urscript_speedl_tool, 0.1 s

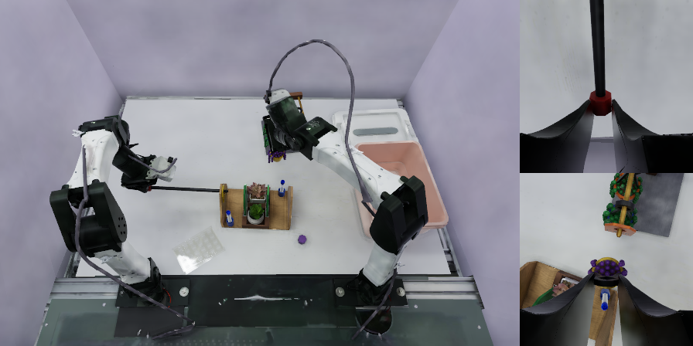R 52 744 560, -21 70 69, 95 -2 31, 26. L -336 824 452, 34 94 -3, -5 -1 -100, 22. Camera 948, 0 86 52, 100 0 0

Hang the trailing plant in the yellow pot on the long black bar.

speedl(in_tool([0.028, -0.210, 0.015, 0.95, 0.05, -0.94]), a=5) # right
rq_move(255) # right
speedl(in_tool([0.000, 0.000, 0.000, 0.00, 0.00, 0.00]), a=5) # left
rq_move(255) # left
